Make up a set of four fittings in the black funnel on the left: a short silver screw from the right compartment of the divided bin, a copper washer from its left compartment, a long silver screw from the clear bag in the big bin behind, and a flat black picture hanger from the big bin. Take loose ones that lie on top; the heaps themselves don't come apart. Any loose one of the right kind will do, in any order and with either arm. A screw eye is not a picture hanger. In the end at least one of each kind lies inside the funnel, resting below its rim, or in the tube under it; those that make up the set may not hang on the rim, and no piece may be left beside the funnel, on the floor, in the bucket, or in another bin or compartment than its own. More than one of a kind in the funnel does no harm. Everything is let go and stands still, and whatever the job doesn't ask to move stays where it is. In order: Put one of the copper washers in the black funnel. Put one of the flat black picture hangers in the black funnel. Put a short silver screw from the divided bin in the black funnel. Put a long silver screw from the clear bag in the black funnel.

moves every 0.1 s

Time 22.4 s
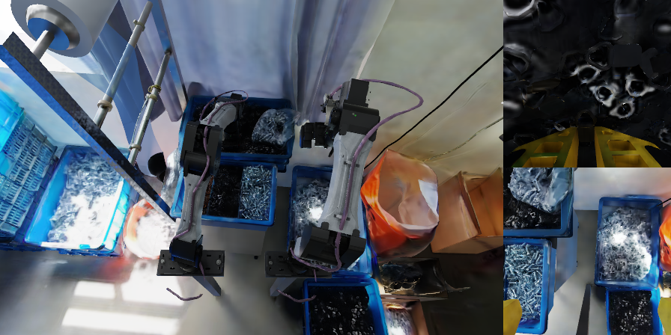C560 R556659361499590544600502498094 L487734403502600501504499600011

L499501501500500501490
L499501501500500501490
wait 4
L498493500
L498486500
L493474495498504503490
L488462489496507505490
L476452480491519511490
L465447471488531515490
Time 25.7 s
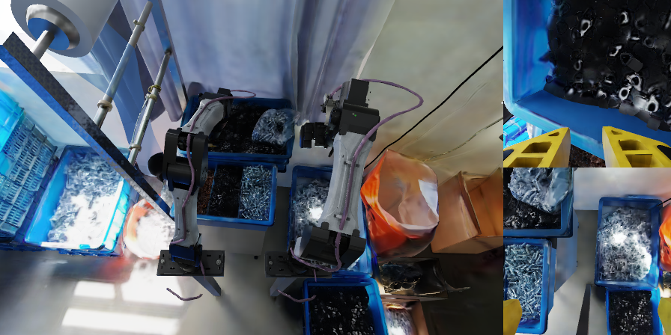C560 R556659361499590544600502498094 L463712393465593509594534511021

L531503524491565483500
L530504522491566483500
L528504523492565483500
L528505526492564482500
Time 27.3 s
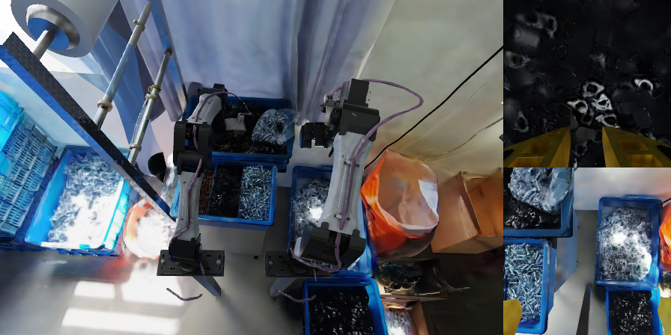C560 R556659361499590544600502498094 L477729408507600500523498403021

L507508503499501493500
L507508504499501493500
L505507503499501494500
L504504502500500496500
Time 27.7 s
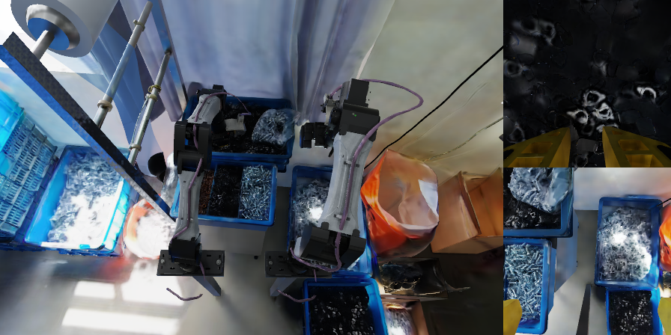C560 R556659361499590544600502498094 L478731409512599498523496403021

L503501501
L503499501
hold
hold
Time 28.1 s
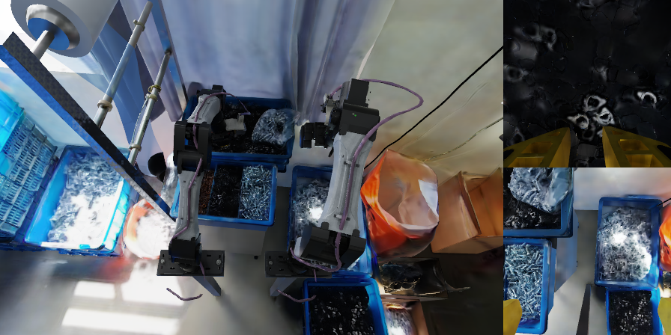C560 R556659361499590544600502498094 L479731409514599499522496403021

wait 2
L498500502501501501500
L497501506502503501500
L496501509503504501500
L495501512504504501500
L494502510503503501500
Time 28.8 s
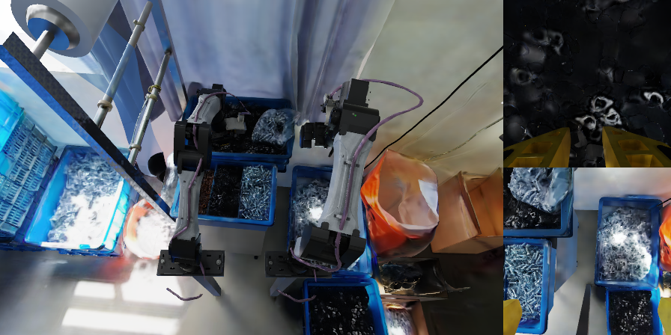C560 R556659361499590544600502498094 L479731411514599501520498402021

L494504507502502502500
L495504504
L496503504
L496503503
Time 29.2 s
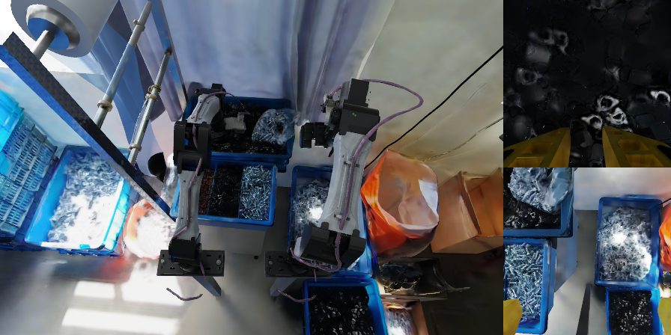C560 R556659361499590544600502498094 L478731411514599502518499402021

L496503503
L496503503
L496503503
L496501502
L497500502
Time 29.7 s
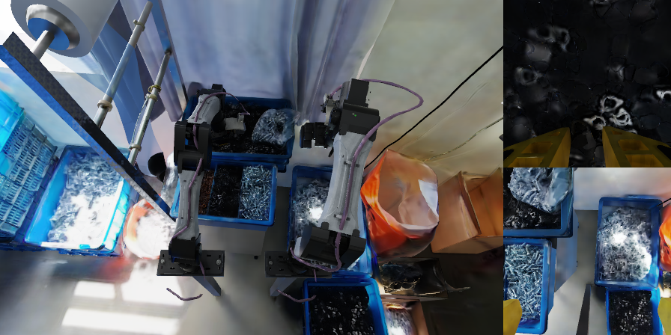C560 R556659361499590544600502498094 L478732412513599502518499402021

L498499501
hold
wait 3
L500501499
L499503499500500499500
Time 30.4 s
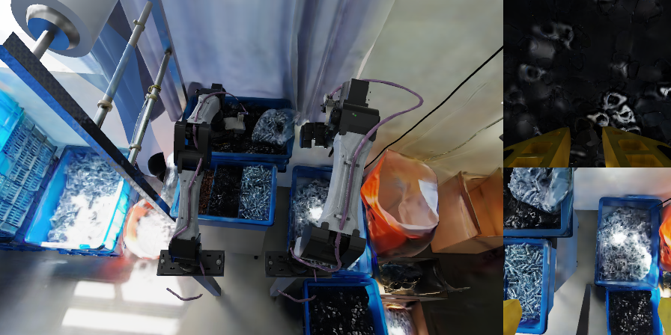C560 R556659361499590544600502498094 L477732412512599502518500402021

L500504499
L500505499
L501505498
L501506498
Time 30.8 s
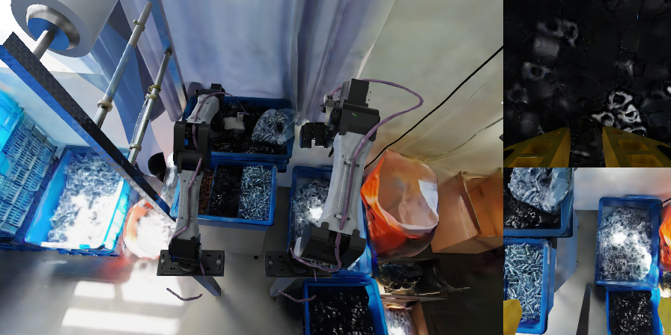C560 R556659361499590544600502498094 L477732413512599503518501402021

L501507496
L501508495
L501508495497500499500
L500500500500500500500
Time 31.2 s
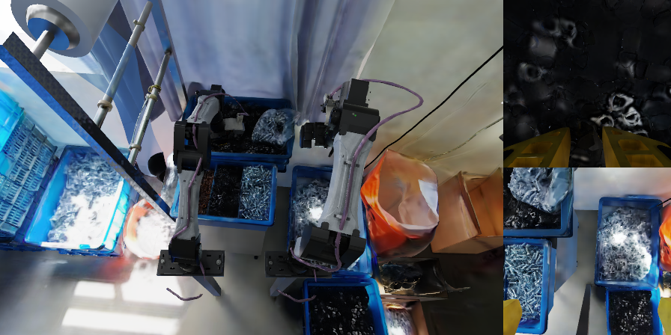C560 R556659361499590544600502498094 L477733413512599503518501402022

L500500500
hold
hold
L500500500500500500478
L500500500500500500478
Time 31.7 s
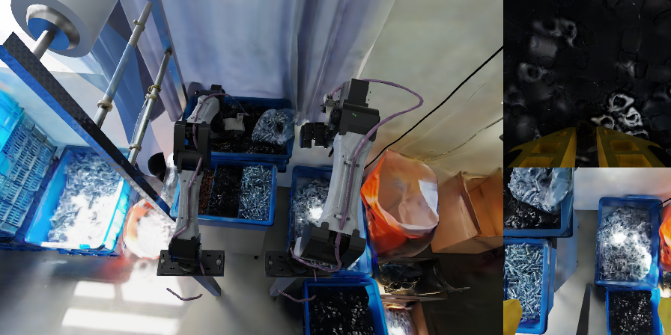C560 R556659361499590544600502498094 L477733413512599503518501402013

L500500500500500500487
L500500500500500500487
L500500500500500500487
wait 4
L500493499
L499485499
L495473498502495502490
L491461498504492504490
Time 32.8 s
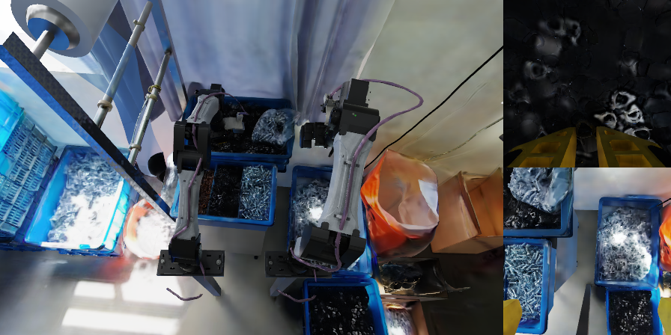C560 R556659361499590544600502498094 L476732413512599504519502402013

L478450493511480509490
L467437489518469513490
L455433478525458516490
L448435478531451519490
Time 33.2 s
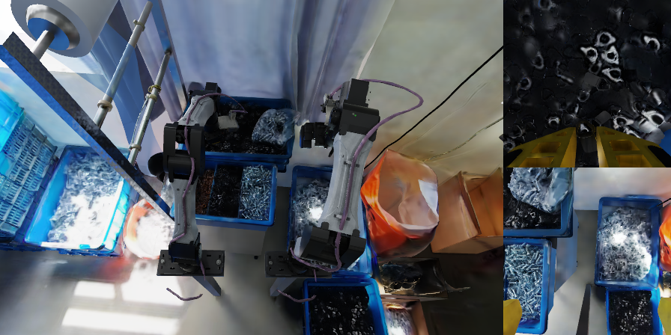C560 R556659361499590544600502498094 L467719404496599514542515411013

L443451471533448520490
L441465469533446521490
L441475465532446521490
L441477463532446522490
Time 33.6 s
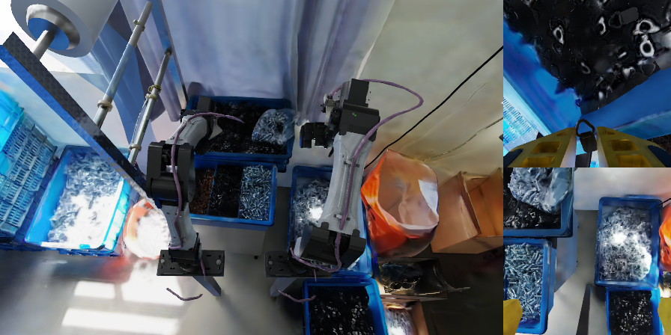C560 R556659361499590544600502498094 L451713389464590526571544444013

L443476466534449522490
L444476467535452521490
L444490481531463517490
L443504494526473514490
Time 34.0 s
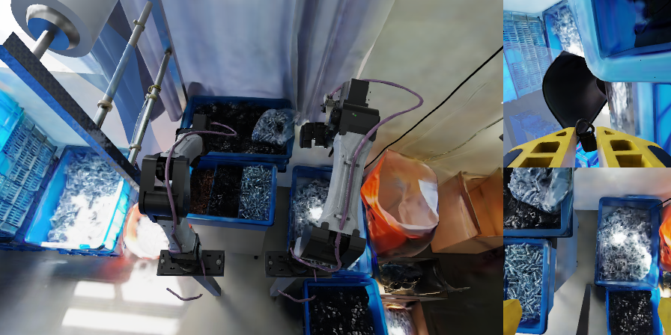C560 R556659361499590544600502498094 L435714377438575523574565486013

L448515507518484509490
L456521515513492506490
L467522517508497504490
L474521514505499504490
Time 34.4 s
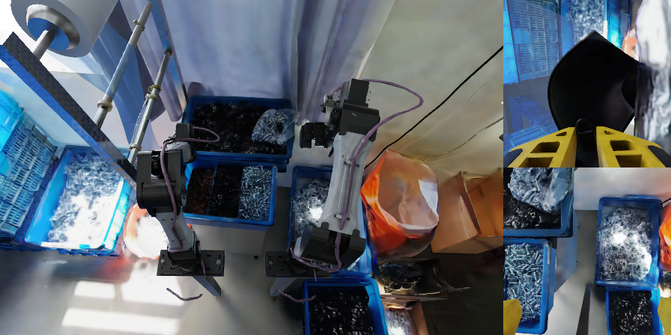C560 R556659361499590544600502498094 L421723377432571521572569499013

L482514510504500503490
L487511506503500502490
L492504504503500501490
L496501504503500501490
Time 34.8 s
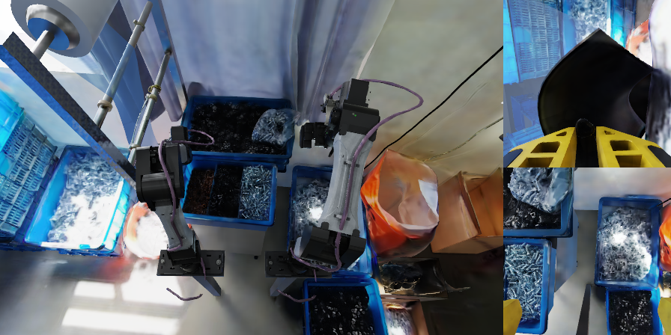C560 R556659361499590544600502498094 L417727378431570520571570499013

L499499504503500501490
L500499503
L500499502
L500499502
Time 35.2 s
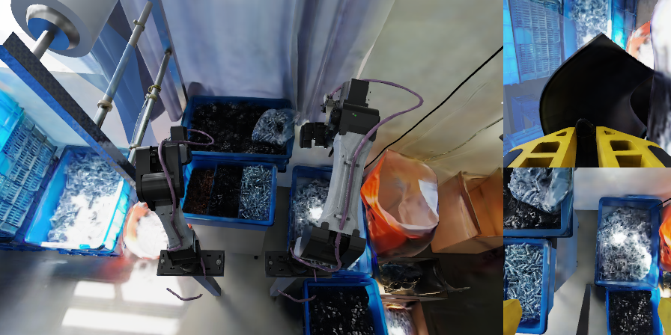C560 R556659361499590544600502498094 L417727378431569521571571500013

hold
hold
hold
L501499500501500500514
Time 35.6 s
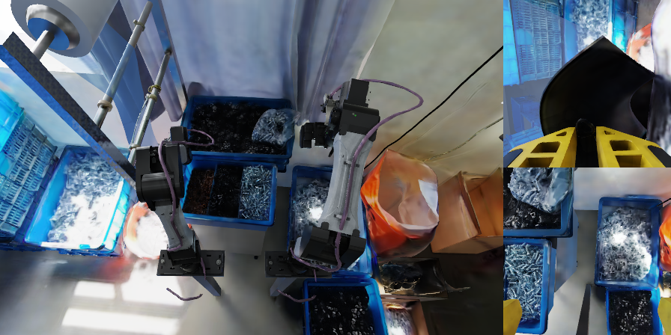C560 R556659361499590544600502498094 L416727379431569522571571501013

L501499500500500500509
L501499500500500500507
hold
hold
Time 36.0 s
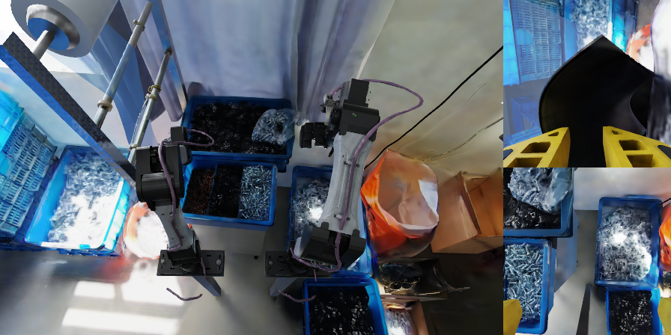C560 R556659361499590544600502498094 L416727379431569522571571501022

hold
hold
hold
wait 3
L505493498
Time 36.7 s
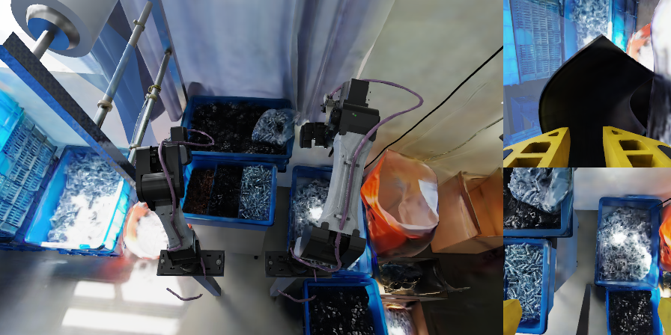C560 R556659361499590544600502498094 L417727378431569521571571501022

L510487497
L518478489499498500500
L524468484499497500500
L533460477499494499500
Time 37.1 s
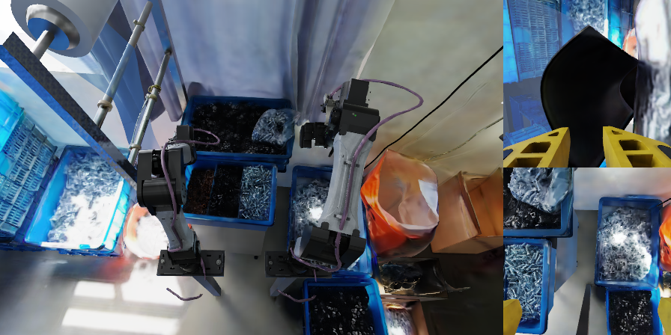C560 R556659361499590544600502498094 L423722376432570521572570500022

L539457471498492498500
L554465474499490492489
L565474477499488486489
L575487484500486480494
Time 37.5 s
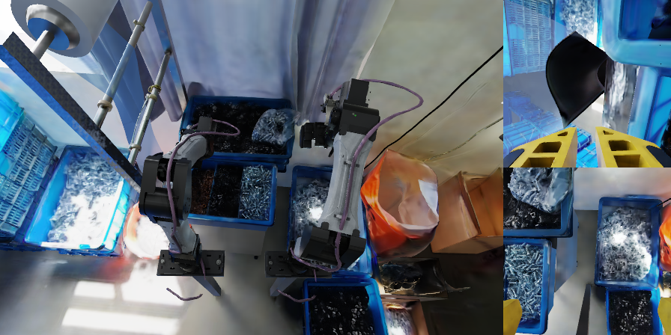C560 R556659361499590544600502498094 L442710374437575521577563506012

L580498488500486475500
L582508489498486473500
L584513489496486472500
L585511491496487472500
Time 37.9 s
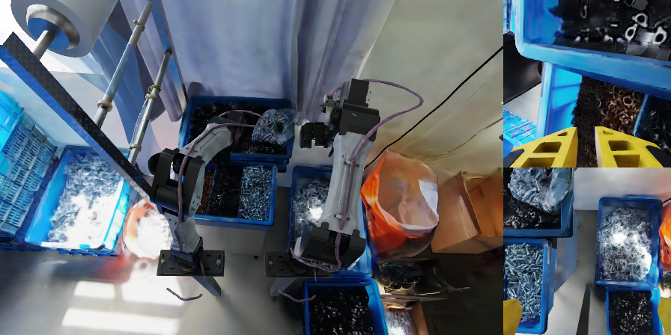C560 R556659361499590544600502498094 L469709376457588520590541514012

L586508494497487472500
L584507495497488472500
L581507495497489474500
L573508496497491477500
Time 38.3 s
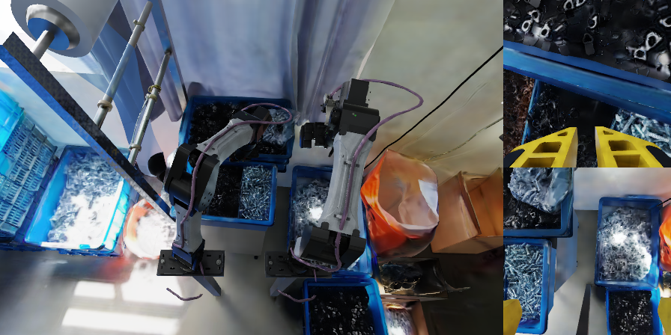C560 R556659361499590544600502498094 L496709377480596520596515523012

L566509497498493479500
L552514498498494484500
L542518500498496487500
L528520500498498492500
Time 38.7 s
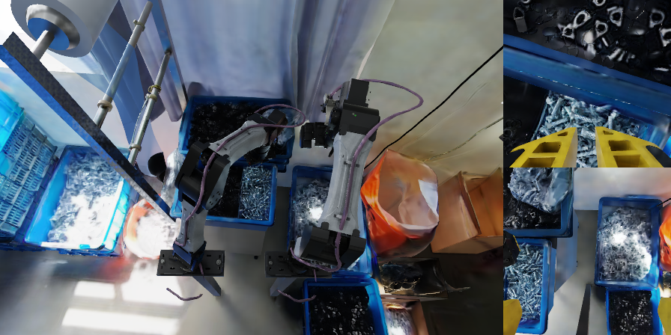C560 R556659361499590544600502498094 L511713376493598519596502527012

L518519499498499496500
L510513499498500498500
L505511497
L503509497
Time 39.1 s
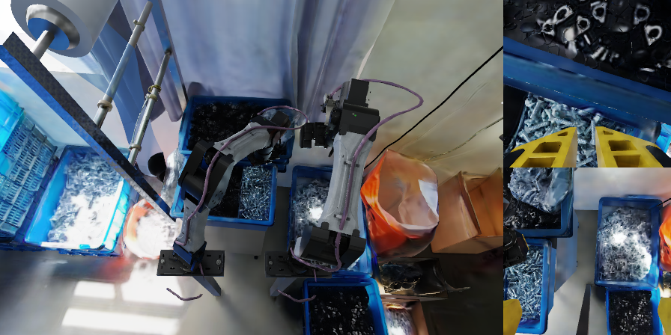C560 R556659361499590544600502498094 L514714377495598520596499528012

L502509496
L502509496497501500500
L502509496497501500500
L502508496
L501506496
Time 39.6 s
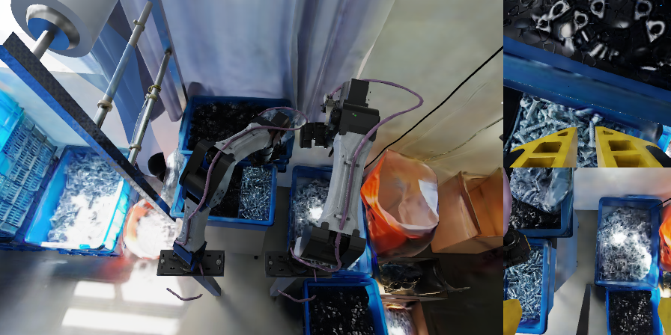C560 R556659361499590544600502498094 L514716376495598518596499528012

L500503498
hold
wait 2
L501502499
L502504498
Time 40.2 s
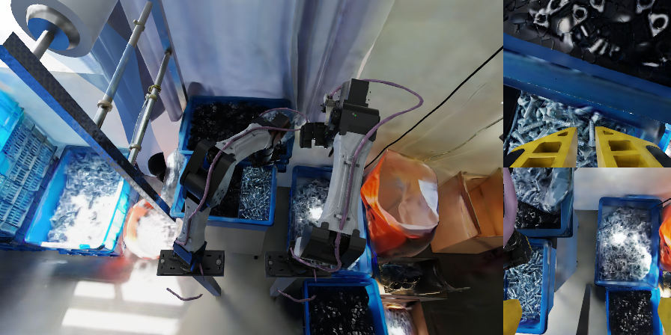C560 R556659361499590544600502498094 L514717376496598517596500527012

L503507497
L504507497
L503507498
L502507500
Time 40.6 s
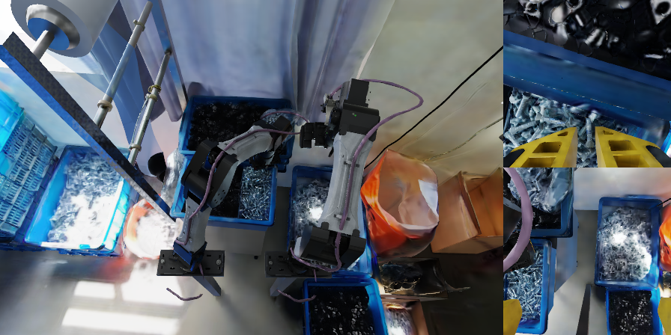C560 R556659361499590544600502498094 L515719375495598517597500526012

L501505501
L501503501
hold
hold
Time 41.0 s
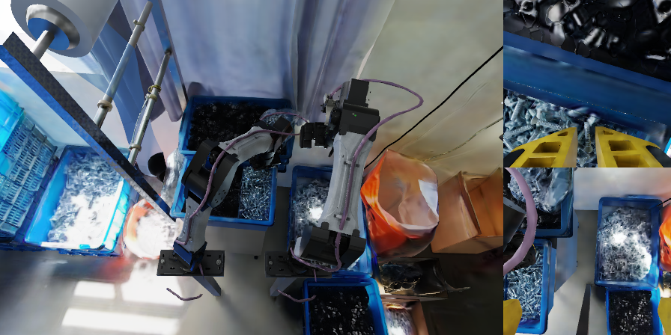C560 R556659361499590544600502498094 L515720375496598517596500526012

hold
hold
L500501500
L499502500
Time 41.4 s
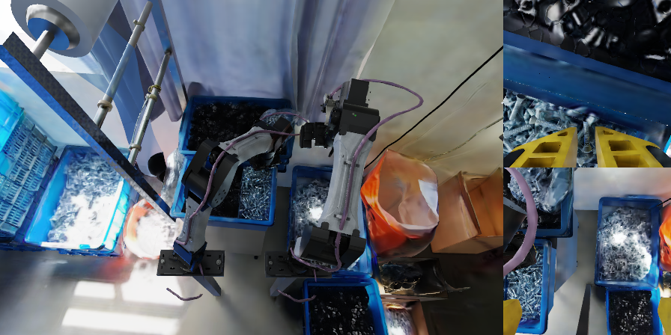C560 R556659361499590544600502498094 L516720375496598517596499527012

L499503501
L499504501
L499504501
L499504501
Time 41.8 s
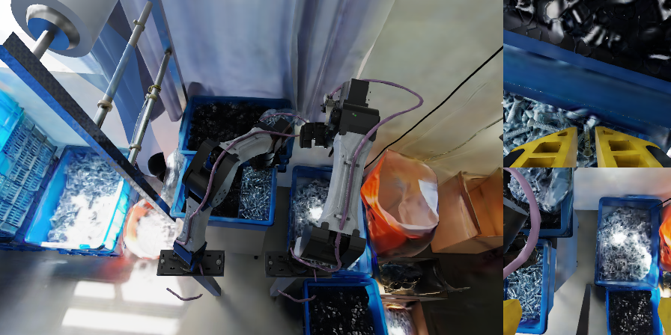C560 R556659361499590544600502498094 L515721375496598517596500527012

L499503501
L499503501500499500500
L500500500
hold
